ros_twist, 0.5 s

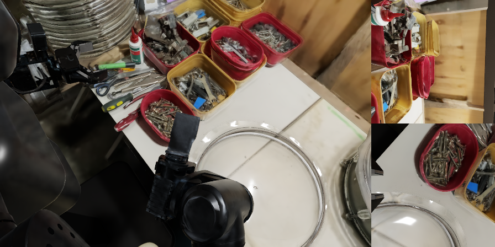R 252 -140 171, 30 31 -90, 62 -78 -6, 25. L 261 231 222, 96 -12 -24, -12 -99 1, 107. Camera 167 -280 761, 26 34 -90, 80 -60 0

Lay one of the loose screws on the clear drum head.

right_twist: {linear: {x: -0.002, y: 0.048, z: -0.011}, angular: {x: -0.03, y: 0.11, z: 0.11}}
right_gripper: {position: 0.022}
left_twist: {linear: {x: 0.000, y: 0.000, z: 0.000}, angular: {x: 0.00, y: 0.00, z: 0.00}}
left_gripper: {position: 0.106}
